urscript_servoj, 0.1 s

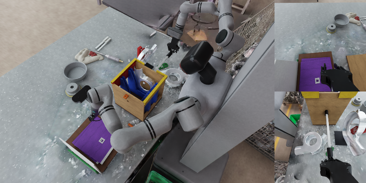R joints 35 48 -127 -76 -69 -75 98, 310 -344 141, 1 26 -97, 100 -4 0, 6. L joints -37 -58 108 87 103 81 -203, 408 347 180, 29 -2 -96, -9 -100 0, 43. Camera -27 595 1090, 31 -46 -83, -83 -56 0
servoj([0.6029, 0.8382, -2.2204, -1.3295, -1.2069, -1.3023, 1.7075]) # right
rq_move(230) # right
servoj([-0.6379, -1.0124, 1.8803, 1.5198, 1.7939, 1.4180, -3.5414]) # left
rq_move(86) # left

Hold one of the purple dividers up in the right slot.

servoj([-0.6287, -1.0468, 1.8930, 1.4083, 1.8247, 1.3641, -3.4788]) # left
rq_move(81) # left
